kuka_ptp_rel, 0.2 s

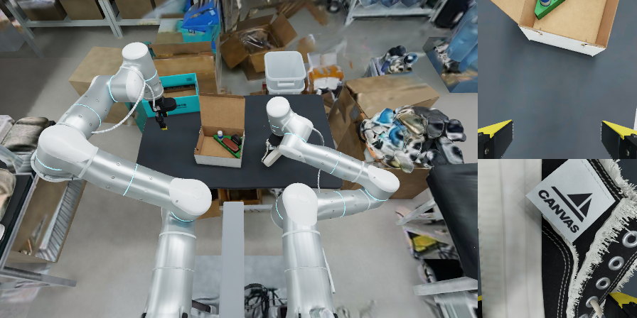R joints 12 78 -10 140 -122 -7 17, 741 -246 93, 25 -19 -95, 71 70 5, 80. L joints 127 86 8 96 54 14 -11, 739 392 270, 0 0 -100, -99 -12 0, 85. Camera -117 -18 1266, 53 2 -85, 0 -100 -2

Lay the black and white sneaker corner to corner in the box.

R: PTP_REL {A1 -0.22, A2 -0.64, A3 1.68, A4 -0.08, A5 1.74, A6 -0.85, A7 -0.48}
R: GRIP(38.7)
L: GRIP(85.1)
